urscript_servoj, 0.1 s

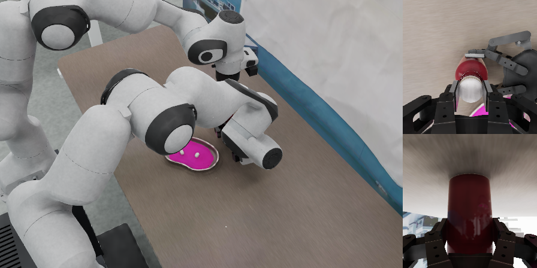R joints 11 42 -1 -104 89 120 -7, 618 73 63, 10 90 -43, -99 11 1, 50. L joints -25 23 12 -107 -5 130 -48, 617 79 152, 0 2 -100, -13 -99 -2, 28. Camera 91 -727 1105, 31 57 -76, 88 -48 -1
servoj([0.1953, 0.7394, -0.0128, -1.8205, 1.5591, 2.0899, -0.1243]) # right
rq_move(104) # right
servoj([-0.4315, 0.4080, 0.2143, -1.8724, -0.0880, 2.2734, -0.8314]) # left
rq_move(172) # left

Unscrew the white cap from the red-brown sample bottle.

rq_move(224) # right
servoj([-0.4390, 0.4111, 0.2273, -1.8604, -0.1170, 2.2561, -0.9449]) # left
rq_move(255) # left
